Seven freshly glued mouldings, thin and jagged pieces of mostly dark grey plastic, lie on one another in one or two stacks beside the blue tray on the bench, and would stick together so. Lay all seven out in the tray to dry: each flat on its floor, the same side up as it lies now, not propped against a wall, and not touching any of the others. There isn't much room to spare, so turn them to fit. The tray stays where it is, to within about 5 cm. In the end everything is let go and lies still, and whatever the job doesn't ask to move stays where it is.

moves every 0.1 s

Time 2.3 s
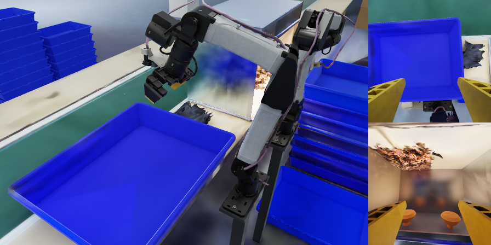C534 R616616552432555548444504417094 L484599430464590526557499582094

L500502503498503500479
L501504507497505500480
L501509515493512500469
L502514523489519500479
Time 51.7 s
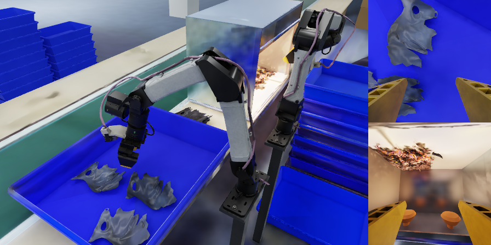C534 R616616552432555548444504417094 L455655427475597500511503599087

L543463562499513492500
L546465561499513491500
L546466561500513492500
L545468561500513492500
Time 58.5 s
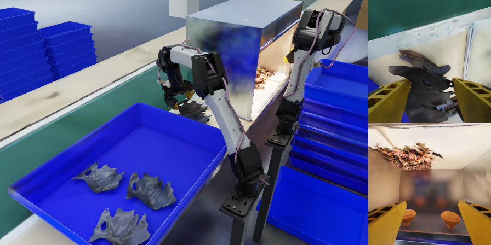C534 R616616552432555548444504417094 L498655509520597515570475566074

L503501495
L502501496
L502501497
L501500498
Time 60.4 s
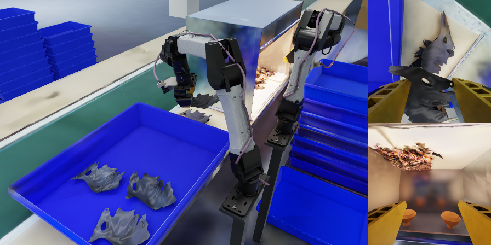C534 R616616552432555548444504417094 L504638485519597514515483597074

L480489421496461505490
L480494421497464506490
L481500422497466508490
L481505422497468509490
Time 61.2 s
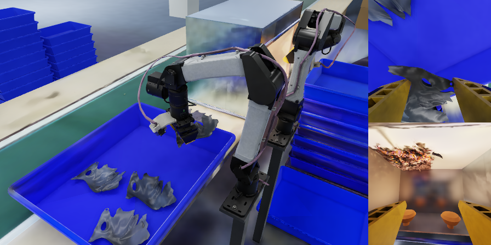C534 R616616552432555548444504417094 L497645434502599512447491585074

L488542443489472522490
L487546453488473525490
L484543470491480522490
L481536481494486519490
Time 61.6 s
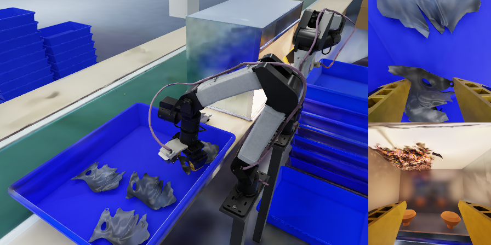C534 R616616552432555548444504417094 L500661420489599500431493572074

L478522491497491516490
L480515494498494513490
L485508495498496510490
L489504494498497507490
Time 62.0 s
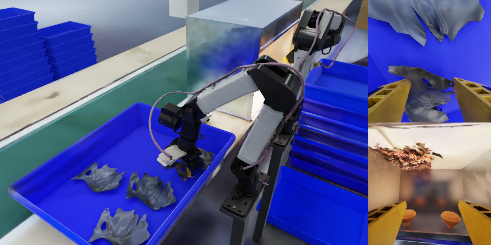C534 R616616552432555548444504417094 L496666420481598499429487570074

L493501493497497506490
L495501493497497504490
L497501492497498504514
L498501492497498504512
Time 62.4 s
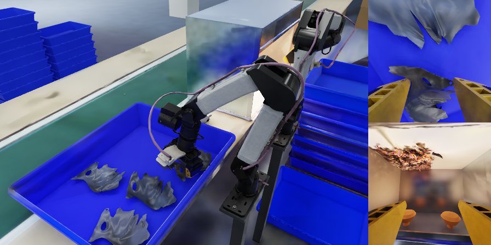C534 R616616552432555548444504417094 L495666420479598499429486569081

L498501493497498503509
L498499495498498503500
L497498498
L499498499
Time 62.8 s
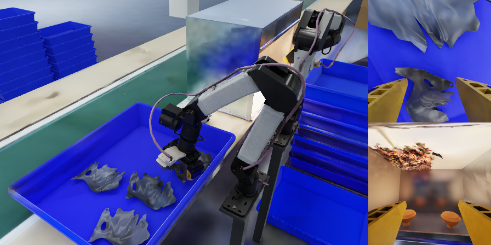C534 R616616552432555548444504417094 L494666419476597496428485568085

hold
hold
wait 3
L502495500
L503489499
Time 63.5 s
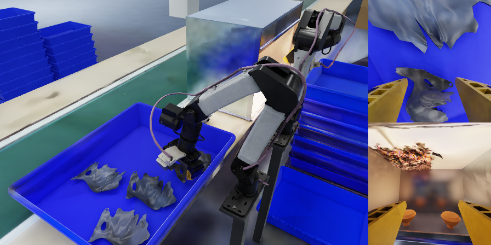C534 R616616552432555548444504417094 L494665418476597496428485568085

L504476503500503498500
L504465508500505498500
L505456527499513496500
L509455542499519493500
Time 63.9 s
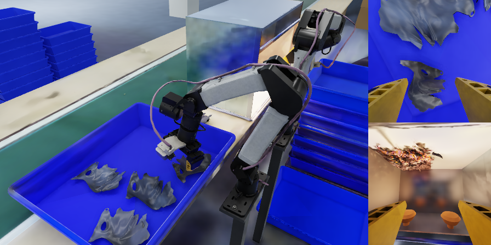C534 R616616552432555548444504417094 L494655423475597498433484572085

L515459555498525490500
L518465558497527487500
L521472562496530486500
L521475564497532486500
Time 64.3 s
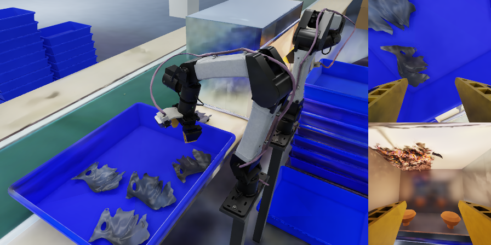C534 R616616552432555548444504417094 L496643443482598502455490589085

L521479565497534487500
L521482566498535487500
L521487567498536488500
L520492567499537488500
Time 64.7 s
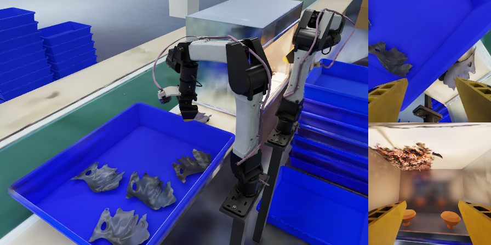C534 R616616552432555548444504417094 L500637466491599505487494599085

L519497567500539488500
L518501566501540489500
L517506565502542490500
L516511563504543490500
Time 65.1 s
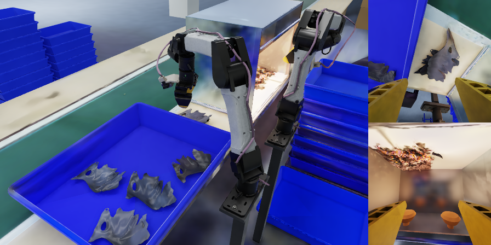C534 R616616552432555548444504417094 L502638489500600508523492597085

L510518556506545490500
L504524549508546490500
L499529535509542492500
L497532526510538493500
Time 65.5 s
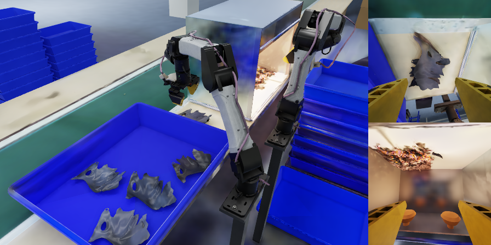C534 R616616552432555548444504417094 L501646503511599511558485580085

L497527516509528494500
L497523513508519496500
L501517510506512496500
L505512509504508496500
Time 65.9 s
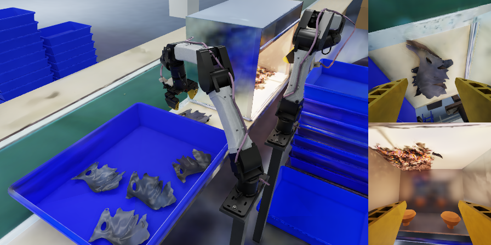C534 R616616552432555548444504417094 L499651504514598514570480568085

L505508508503506496500
L505508507503505496500
L505508506502504496500
L505508506502503496500
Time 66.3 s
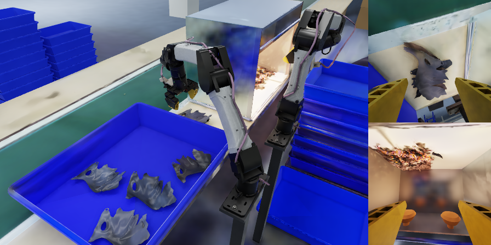C534 R616616552432555548444504417094 L500652505515598515572478566085

L505507504501502496500
L503505503501502497500
L502501502
hold
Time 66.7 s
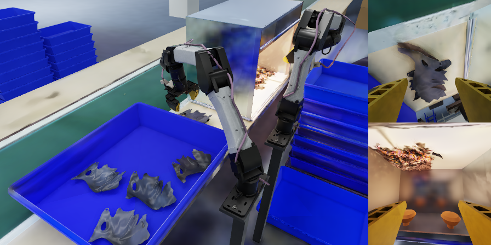C534 R616616552432555548444504417094 L501654506519597516573476564085

L499498500
L499498500
L499498500
L499498500
L499498500
L499498500
L499498500
L499498500
L498505500498499500500
L498511501497499499500
L498520501496499498500
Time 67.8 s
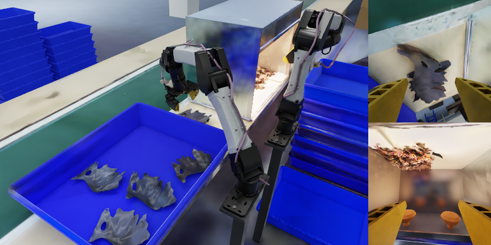C534 R616616552432555548444504417094 L500654507519597516573475564085

L499528500495499497500
L501531501496499497500
L503530503497499498500
L504524503
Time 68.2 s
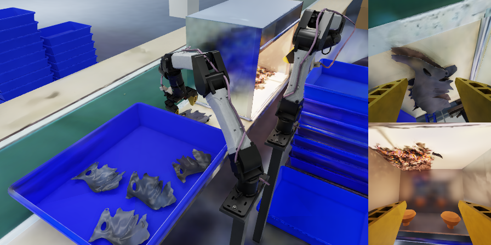C534 R616616552432555548444504417094 L500662507521597513572476565085

L505521502
L505516500
L505512499
L505510498
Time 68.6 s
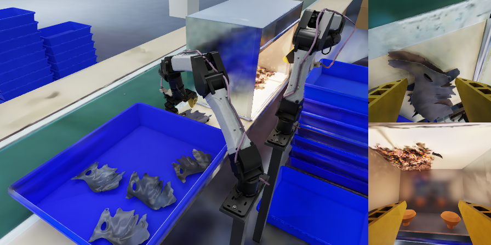C534 R616616552432555548444504417094 L499665508521597513572476565085

L505509498
L505508498498499498500
L505508497498499498500
L506508497498499498500
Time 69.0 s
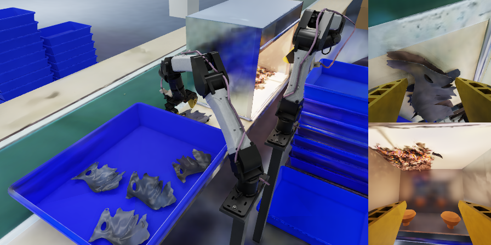C534 R616616552432555548444504417094 L500666508521597513572476566085

L505506498
L503502500
L502500502
L502499501
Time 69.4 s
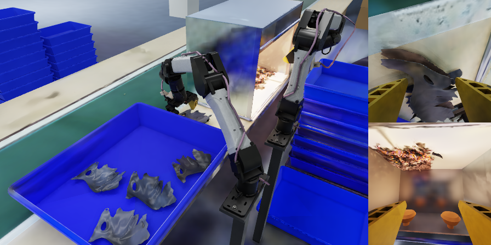C534 R616616552432555548444504417094 L501667507522597512571476566085

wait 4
L500500500
L501501501
hold
hold
hold
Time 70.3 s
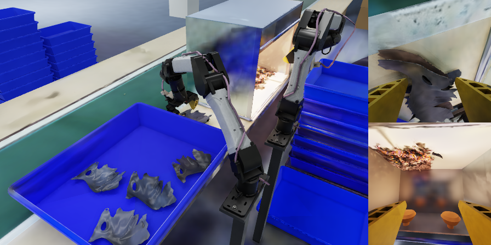C534 R616616552432555548444504417094 L501667508522597512571476566085

hold
L500500500500500500492
L500500500500500500492
L500501500499500500484
L500500500500500500484
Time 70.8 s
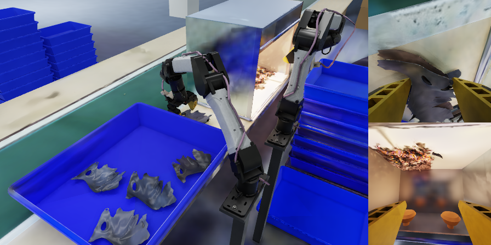C534 R616616552432555548444504417094 L501667508522597512571476566073

L500500500500500500484
L500500500500500500484
L500500500500500500492
L500500500500500500492
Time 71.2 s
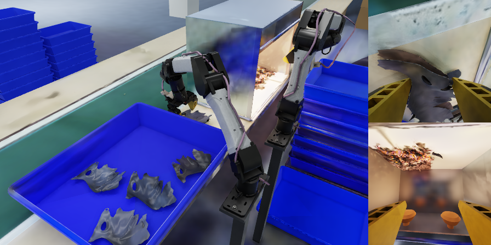C534 R616616552432555548444504417094 L501667508522597512571476566072

L500497500500500500492
L500493500
L500482500
L499472500
L499468501
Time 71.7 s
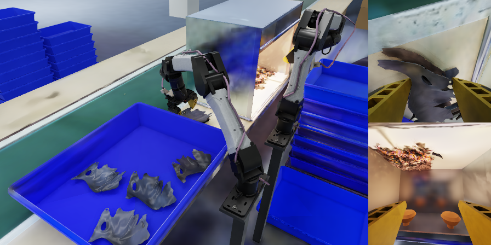C534 R616616552432555548444504417094 L501664508522597512571476566072

L500470500
L501479497
L502486496
L501490497
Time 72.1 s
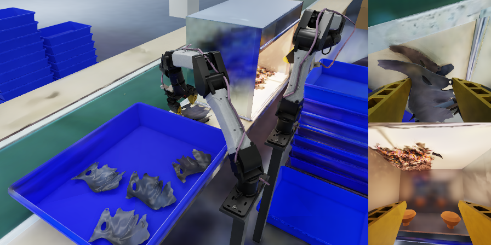C534 R616616552432555548444504417094 L501659508522597512571476566072

L500491500
L499491501
L499490501
L499492501
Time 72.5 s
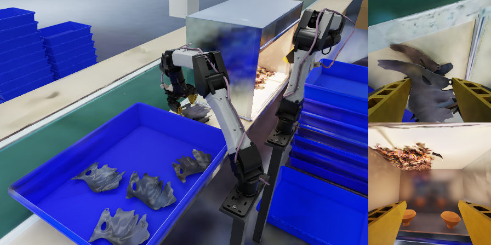C534 R616616552432555548444504417094 L501659508522597512571476566072

L499494501
L499495500
L499495501
L500497500
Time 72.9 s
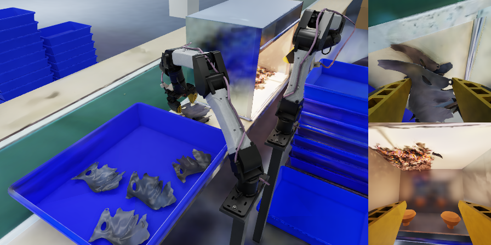C534 R616616552432555548444504417094 L501658508522597512571476566072

L500497500
L500497500
L500498500
L500497500
L500498501
L500498500
L499498500
L499498500
L500498500
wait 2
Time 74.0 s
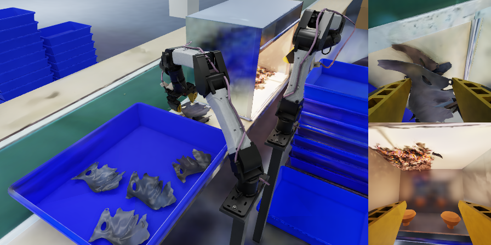C534 R616616552432555548444504417094 L501657508522597512571476566072

hold
L500502499
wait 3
L500495499499499500490
L499489498499498501490
L497475492497492503490
